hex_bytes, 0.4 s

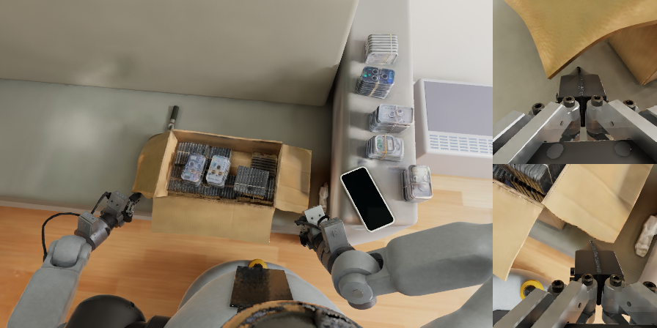R 158 917 144, -19 84 52, 94 0 34, 0. L -345 1053 249, 42 57 70, 85 1 -52, 0. Camera 1101, 0 95 31, 100 0 0

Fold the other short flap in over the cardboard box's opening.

7457AC8DE7FF804800FFF87F7C9791800800800FFF
